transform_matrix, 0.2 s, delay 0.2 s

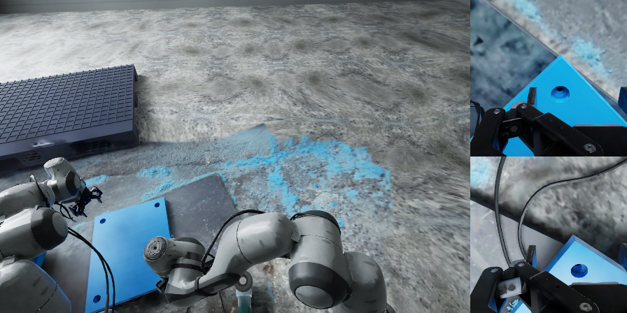R 227 178 136, 4 2 -100, -78 62 -2, 88. L 569 660 116, -6 -3 -100, 88 -47 -4, 87. Camera -47 -65 1133, 68 -1 -73, -3 -100 -2
right matrix: -0.620 -0.784 0.038 0.227 -0.784 0.621 0.021 0.178 -0.040 -0.017 -0.999 0.136; gripper: 0.088
left matrix: 0.465 0.883 -0.064 0.569 0.884 -0.467 -0.025 0.660 -0.052 -0.044 -0.998 0.116; gripper: 0.087

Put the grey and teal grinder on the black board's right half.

right matrix: -0.760 -0.650 0.025 0.205 -0.650 0.760 0.022 0.119 -0.034 0.000 -0.999 0.135; gripper: 0.087
left matrix: 0.463 0.884 -0.069 0.578 0.884 -0.466 -0.029 0.632 -0.058 -0.047 -0.997 0.148; gripper: 0.088
